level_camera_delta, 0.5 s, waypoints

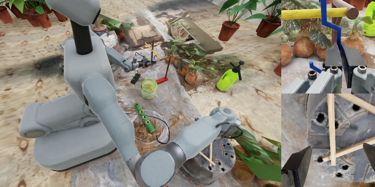R 367 757 183, 12 98 -12, 70 0 71, 65. L 149 817 1006, 94 10 33, 33 0 -94, 5. Camera 1149, 0 80 60, 100 0 0

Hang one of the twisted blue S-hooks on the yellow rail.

R500500500500500500499 L515502508500501500495
